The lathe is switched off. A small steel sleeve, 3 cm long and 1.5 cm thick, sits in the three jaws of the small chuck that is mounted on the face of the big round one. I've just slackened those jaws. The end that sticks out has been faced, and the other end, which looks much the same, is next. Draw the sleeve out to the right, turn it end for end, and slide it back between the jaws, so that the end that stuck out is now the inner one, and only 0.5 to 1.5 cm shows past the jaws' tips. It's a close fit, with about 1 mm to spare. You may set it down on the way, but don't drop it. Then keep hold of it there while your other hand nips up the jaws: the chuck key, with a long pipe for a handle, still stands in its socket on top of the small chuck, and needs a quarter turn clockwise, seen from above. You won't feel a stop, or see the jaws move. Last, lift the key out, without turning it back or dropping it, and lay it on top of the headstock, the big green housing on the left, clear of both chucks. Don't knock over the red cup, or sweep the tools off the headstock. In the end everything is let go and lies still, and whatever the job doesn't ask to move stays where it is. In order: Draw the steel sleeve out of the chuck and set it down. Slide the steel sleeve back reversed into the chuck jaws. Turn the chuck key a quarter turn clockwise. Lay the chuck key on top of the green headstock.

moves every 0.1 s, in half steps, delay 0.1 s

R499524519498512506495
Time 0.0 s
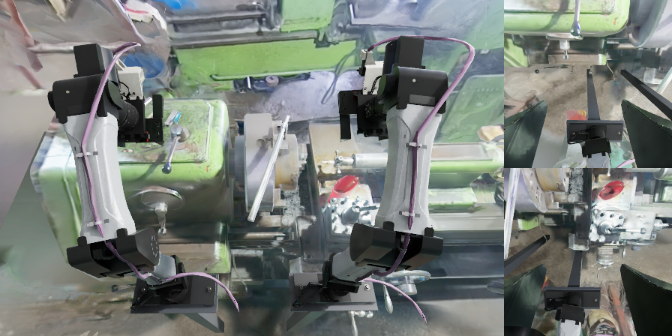C558 R560639359499587550600499503087 L433639356499586551600499504087

R501548537494524509495
R500550539494526510500
R498554542493532512495
R501556548495536513495
R498548542496532511500
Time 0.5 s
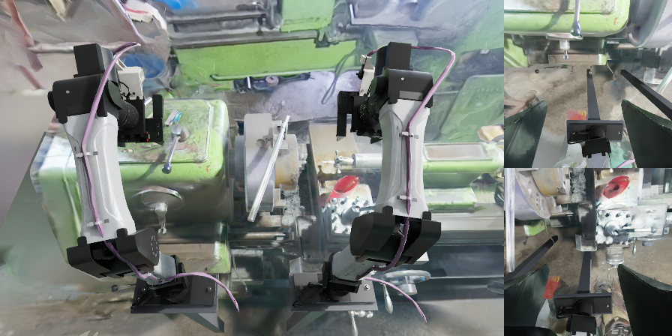C558 R560650367500588547599505489078 L433639356499586551600499504087

R498554542495534513495
R498556549495538513495
R499550540495534513500
R500556543493536512495
R500558549495538513495
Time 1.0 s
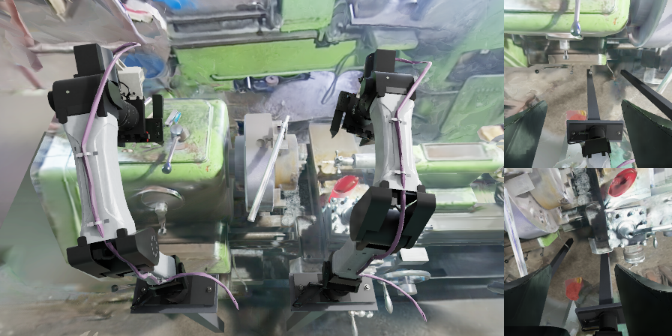C558 R560662375502591541594512469071 L433639356499586551600499504087

R499550545496534511500
R498556544493536512495
R498558549495536513495
R499550545496534511500
R499556545493534512495
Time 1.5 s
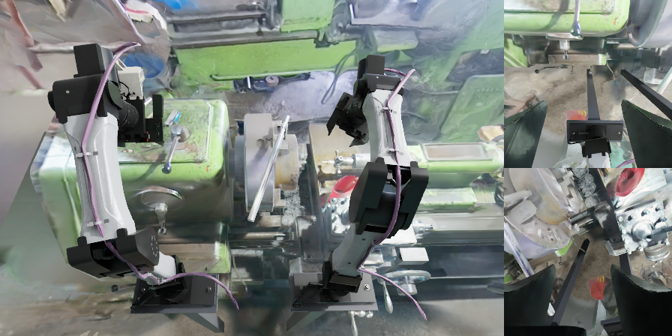C558 R560674384503593536584517449064 L433639356499586551600499504087

R499558551496538511495
R501550548498534510500
R500550549498536510494
R500552554497538512495
R501546552498534510500
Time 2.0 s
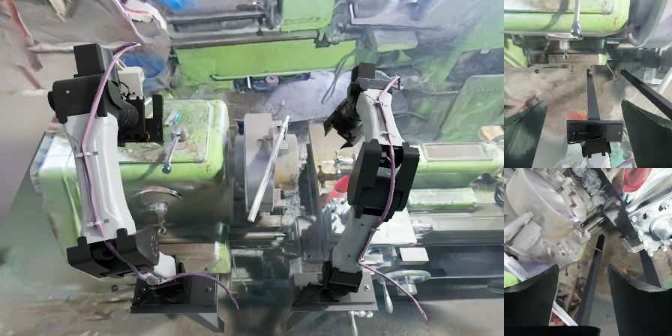C558 R560687392502595530571520432054 L433639356499586551600499504087

R501546558498536510495
R503538568503538510495
R504528566505534509500
R502536565503534510495
R503540570502538512495
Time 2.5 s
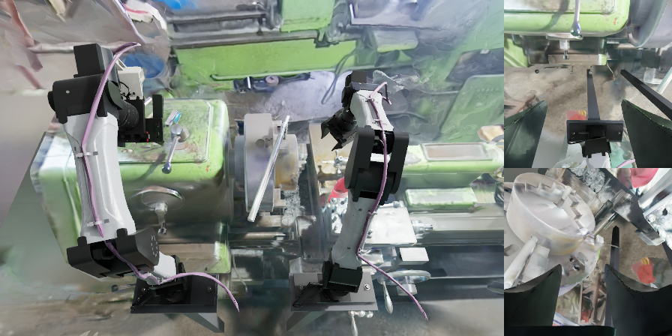C558 R560700399501597523554518418048 L433639356499586551600499504087

R504534566503534510500
R502542561502536512495
R500546565504538512495
R500540560504534512500
R497552551503532510495
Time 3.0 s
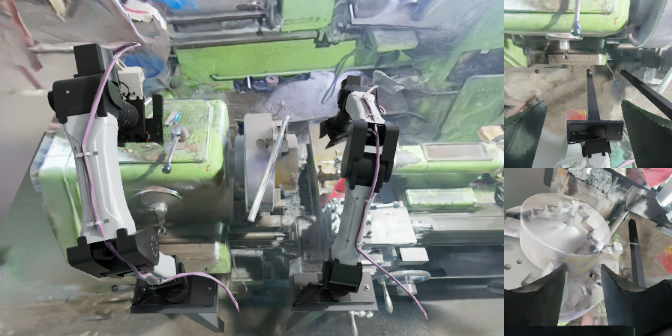C558 R560712408500598518534517408040 L433639356499586551600499504087

R495558545503530508495
R495560541502528507500
R489568532500526506500
R487572533500524504500
R486568531500522504500
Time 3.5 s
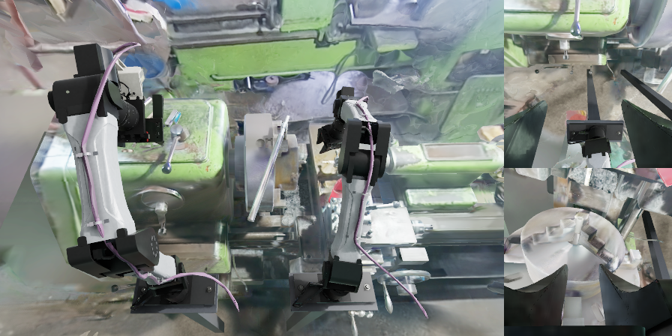C558 R559727412499599516518516403036 L433639356499586551600499504087

R487550523500518504500
R491542522501516503492
R493534523504514501492
R491534522504514501495
R491534518502512501500
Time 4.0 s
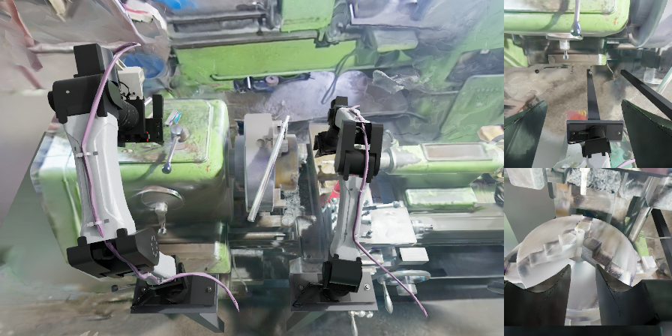C558 R557737414499599514508514401028 L433639356499586551600499504087

R492530516502510501500
R494524515502508501500
R496522516502506501500
R496520516502506501500
R495518517503506499500
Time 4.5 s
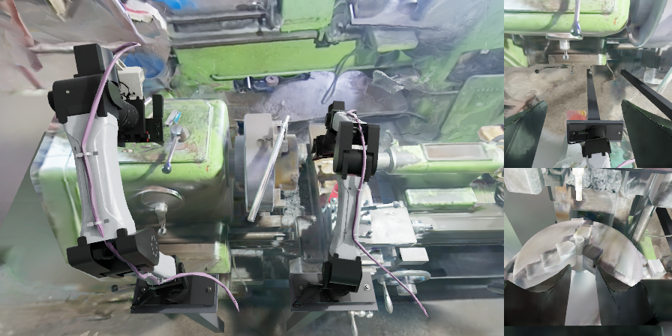C558 R557743413498599512504512401028 L433639356499586551600499504087

R496516522504506500500
R495508524505504498500
R497502523507504498500
R499496525507502498500
R500496522507502498500
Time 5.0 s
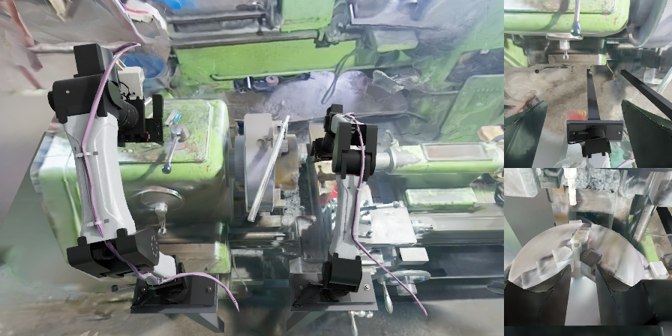C558 R556745413498599512502512401028 L433639356499586551600499504087

R499496519
R499496519
R500496517
R499498513
R500502506
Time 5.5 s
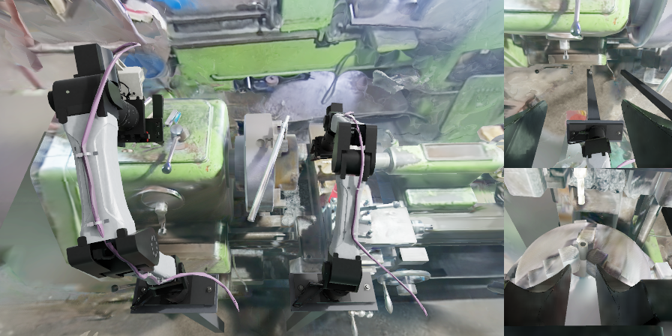C558 R556745416498599514501514401028 L433639356499586551600499504087

hold
hold
hold
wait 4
R496522505
R493540508
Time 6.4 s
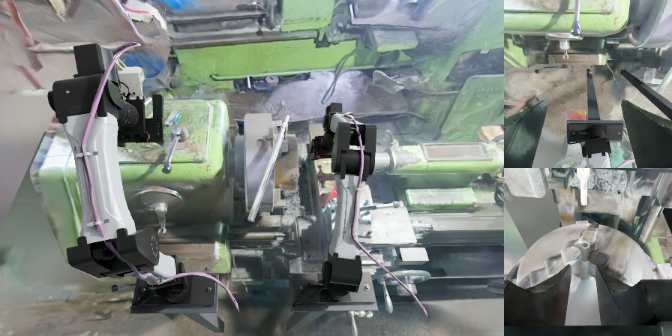C558 R556745417499599515501515401028 L433639356499586551600499504087

R490546503
R489544496
R491534501
R493526506
R494524504
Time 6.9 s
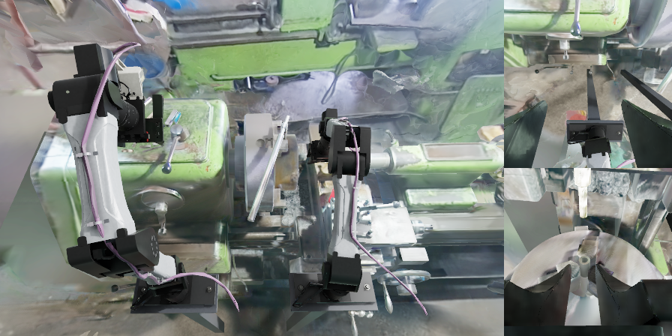C558 R554754417499599515501515401028 L433639356499586551600499504087

R496516500
R496514500
R495512502
R493514502
R492518499
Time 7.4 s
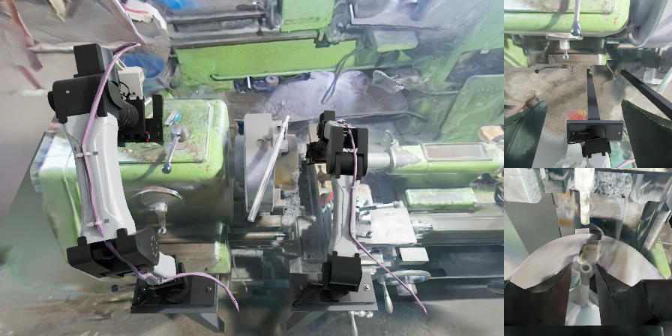C558 R553757418499599515501515401028 L433639356499586551600499504087

R493518497
R496512499
R499506497
hold
hold
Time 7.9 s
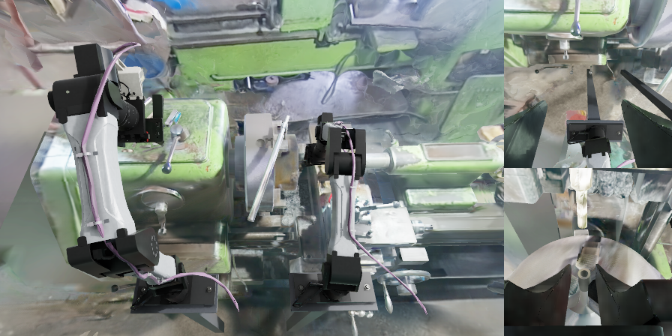C558 R552759418499599515501515401028 L433639356499586551600499504087

hold
R501498498498500499494
R500496500498500499494
R500496500498500499474
R499500497498500499477
R499498502502500501486
R499498502502500501486
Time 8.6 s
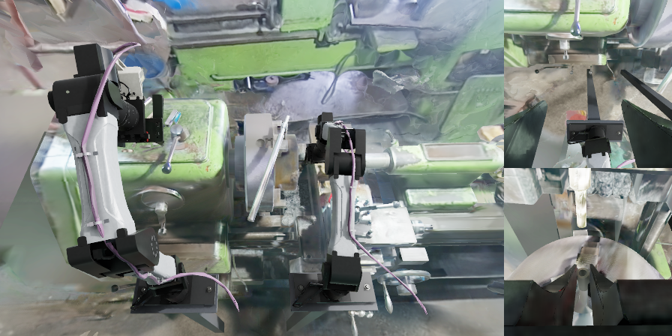C558 R552759418500599514501514401014 L433639356499586551600499504087

R498500499500500500486
R504500500
R511500500
R513500501
R519500501
R523500503
R523500503
R527500502
R533500502
R534500501
R538500502
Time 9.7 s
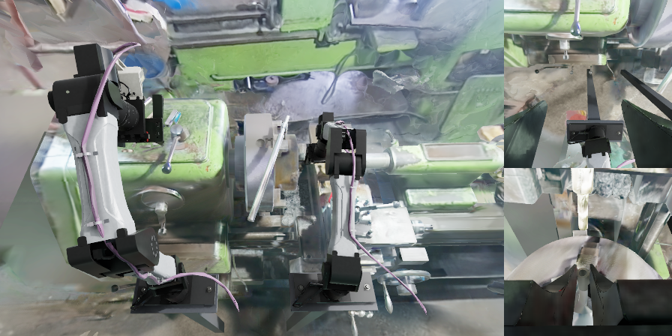C558 R554759418499599514502514401014 L433639356499586551600499504087

R538500502
R532500502
R528500500
R525500501
R523500501
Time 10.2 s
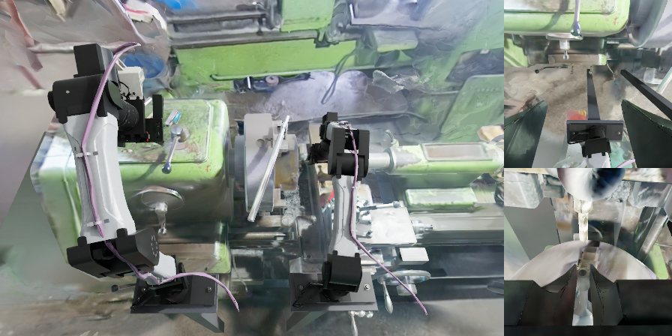C558 R556759418499599514502514401014 L433639356499586551600499504087

R522500500
R522500500
R519500501
R513500501
hold
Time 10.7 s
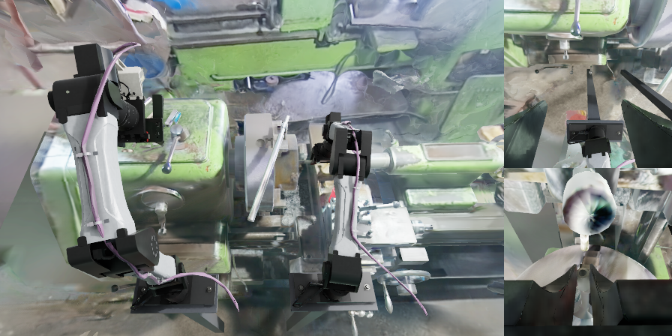C558 R560759418500599514500514401014 L433639356499586551600499504087

R493500497
R491500496
R493500497
R494500498
R494500498
R496500499
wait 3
R504458491501488503490
R509414482501478503490
R528390472499468502490
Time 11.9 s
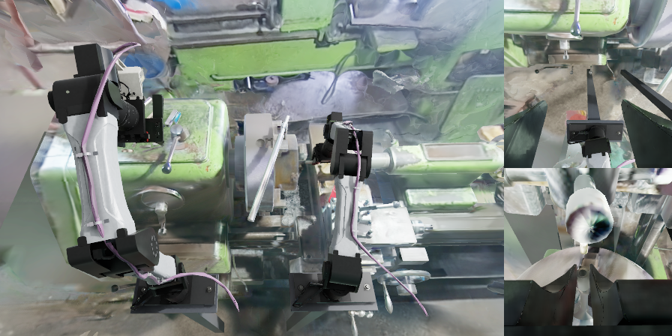C558 R559759415499599511505511401014 L433639356499586551600499504087

R551370479504462500490
R574386486508458497490
R583416479504458495490
R574440482501460496490
R573450484501460496490
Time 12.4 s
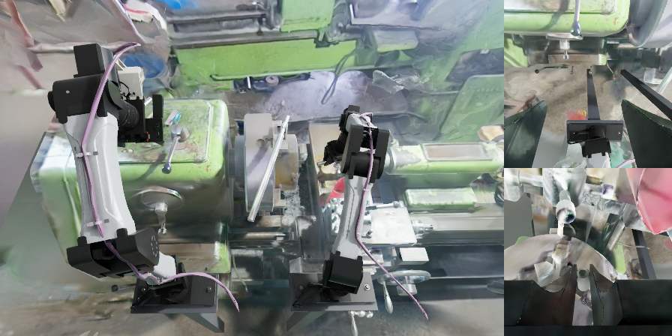C558 R571745407496600503527504404014 L433639356499586551600499504087

R577458485504460495490
R580472478500460496490
R583482468496460494490
R586490467496460494490
R582500461492460493490
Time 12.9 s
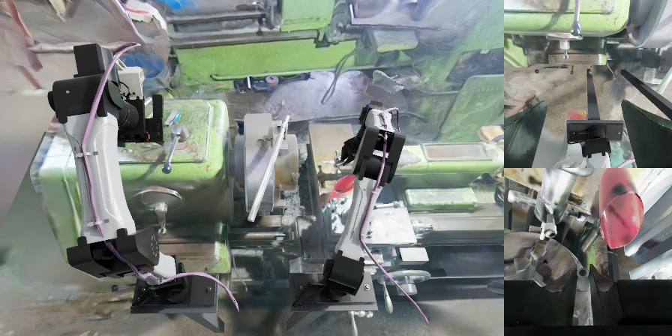C558 R586739404497600502549504413014 L433639356499586551600499504087

R583506458491458494490
R586508457494458493490
R583506460498460495490
R584506456498460495490
R584508456499458497490
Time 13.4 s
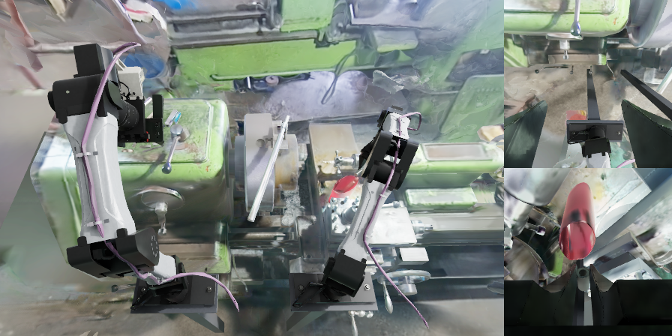C558 R602740396498600499568500426014 L433639356499586551600499504087

R577510457499458497490
R578514455498458499490
R580514456499456497490
R576512459499458497490
R576514455499456497490
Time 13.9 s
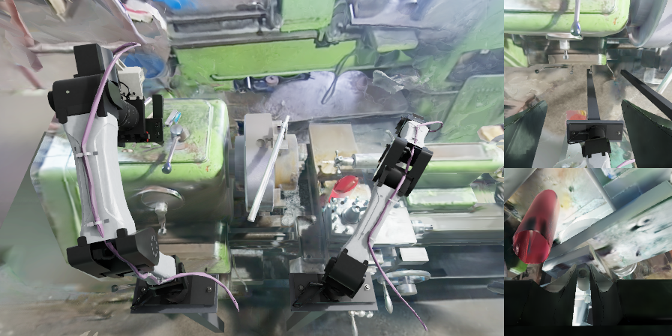C558 R617743388498600498583501445014 L433639356499586551600499504087

R579514454499454497490
R566514459498460499490
R559520454498456499490
R548526448498450499490
R532536440498444499490
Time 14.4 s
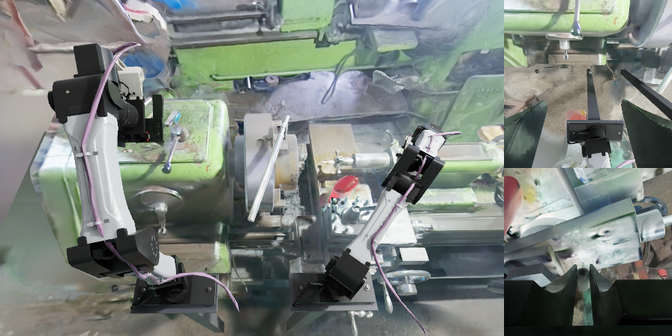C558 R629747380499600499595501468014 L433639356499586551600499504087

R522534433497442501490
R520516439500440500490
R528496455506440496490
R527498465509440493490
R520506467507444494490
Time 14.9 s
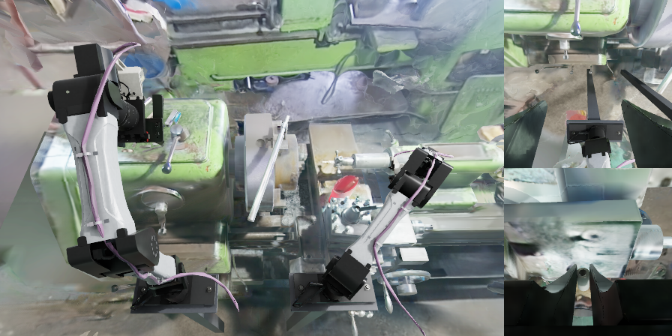C558 R630761367496600496600504503014 L433639356499586551600499504087

R510502474503458497490
R508502480501466496490
R513502490504474495490
R509502488504478495490
R507502488503484497490
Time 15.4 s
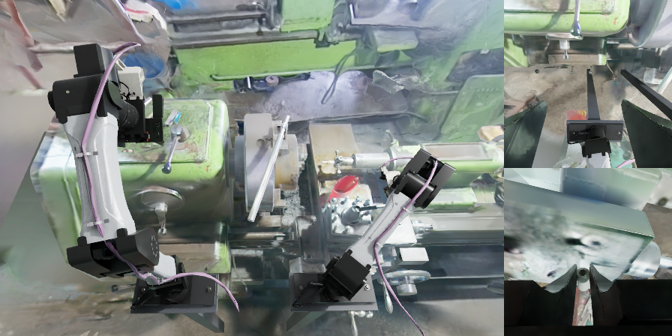C558 R630767363497600497596503526014 L433639356499586551600499504087

R505498487501488498490
R507496492501494498490
R506500491
R504506491
R503512488
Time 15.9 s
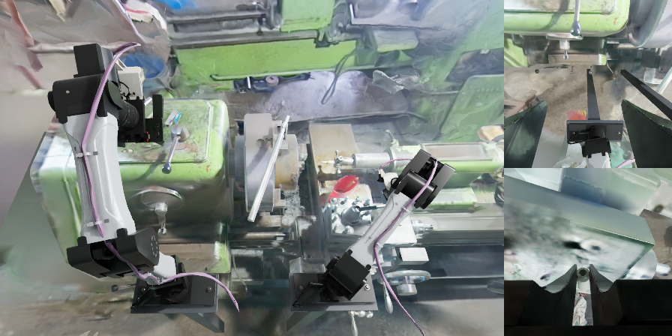C558 R631768363498600498595502531014 L433639356499586551600499504087

R500516485
R497516481
R495516481
R496512483
R494510483
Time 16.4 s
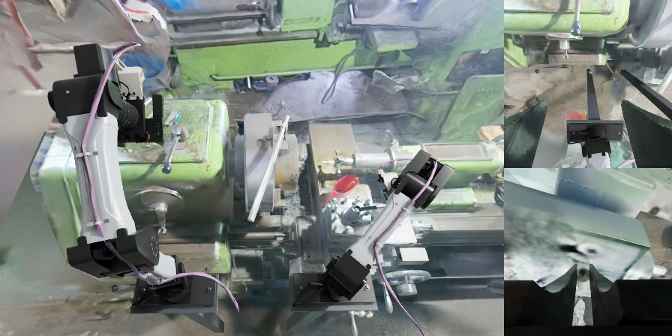C558 R631769363499600499595501532014 L433639356499586551600499504087

R496510483
R496510483
R496510483
R494508487
R496504494
R496504494
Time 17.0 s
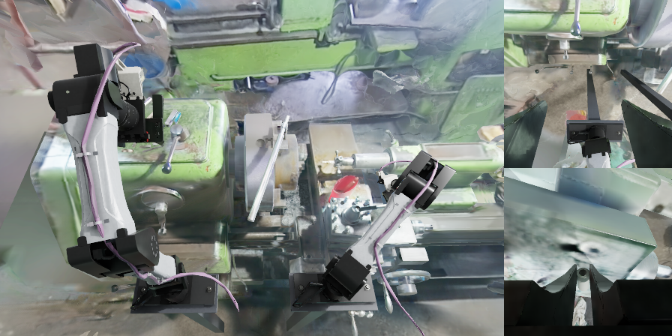C558 R631770362498600498595502531014 L433639356499586551600499504087

R496502494
R496500494
R496500494
R496500494
R496500494
R496500494
R496500494
R496500494
R496500494
R496500494
R496498494500500500508
R496496494
R496498494500500500538
R496498494499500502537
R500498496500500500522
hold
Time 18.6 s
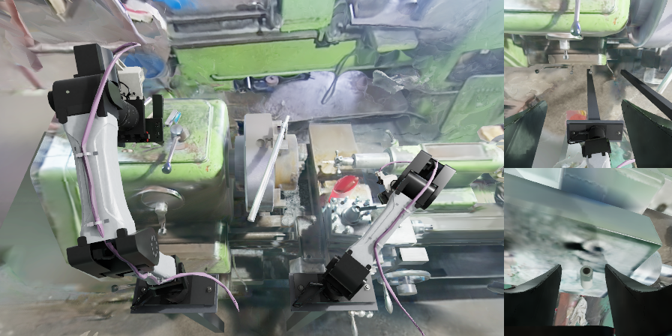C558 R630770361498600498595503531050 L433639356499586551600499504087

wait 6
R503490499500500500505
R503482499500500500505
R502470501
R504458501
R508444497
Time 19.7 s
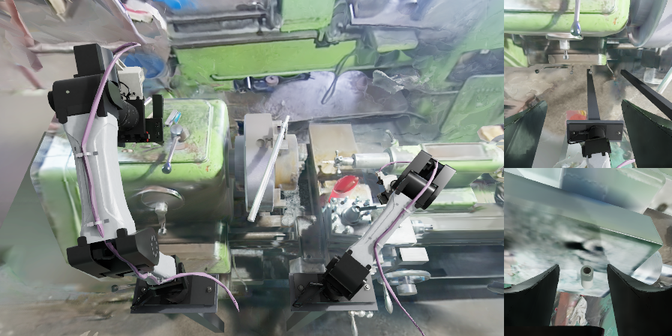C558 R630770360498600497595503531055 L433639356499586551600499504087

R513430494
R523430490507500494500
R534434490507500492500
R533444487507500492500
R530452490507498494500
